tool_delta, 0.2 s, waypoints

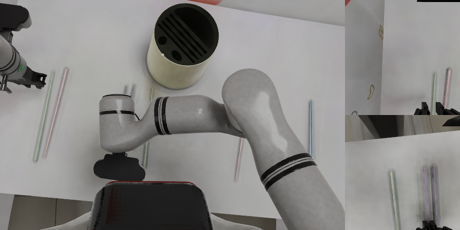R -39 875 74, 0 100 1, -99 0 16, 5. L -261 836 193, 0 100 -1, 100 0 -9, 19. Camera 905, 9 99 14, 100 -9 0

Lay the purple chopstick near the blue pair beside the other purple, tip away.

R500501500500500499495 L500500500500500500501
